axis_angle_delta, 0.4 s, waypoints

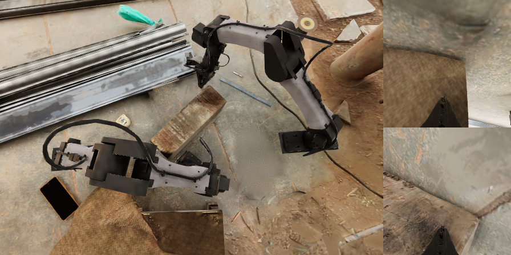R 280 -33 81, -49 30 -82, 58 -59 -56, 0. L -32 79 83, 40 29 -87, -72 69 -10, 0. Camera -88 65 828, 24 -6 -97, -8 -100 4

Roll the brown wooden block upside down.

right position: -1.2 -0.3 0.7; rotation: -0.28 0.95 -0.12 4.2
left position: 0.0 -0.1 0.0
